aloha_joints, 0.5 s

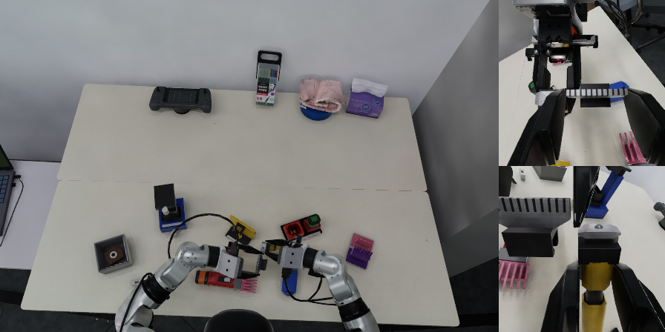R joints -30 -50 16 -8 21 4 54, 301 -57 141, 30 88 -36, 91 -15 39, 22. L joints -45 43 -30 -15 -23 11 -57, 250 -27 166, -2 -93 -36, -91 17 -38, 45. Camera 26 -6 1099, 47 1 -88, 4 -100 1
[-0.789, 0.751, -0.523, -0.261, -0.395, 0.192, -0.996, 0.55, -0.527, -0.869, 0.282, -0.145, 0.360, 0.076, 0.936, 0.27]

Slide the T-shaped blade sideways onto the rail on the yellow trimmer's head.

[-0.804, 0.749, -0.522, -0.254, -0.396, 0.186, -0.999, 0.01, -0.525, -0.873, 0.277, -0.145, 0.359, 0.077, 0.935, 0.00]
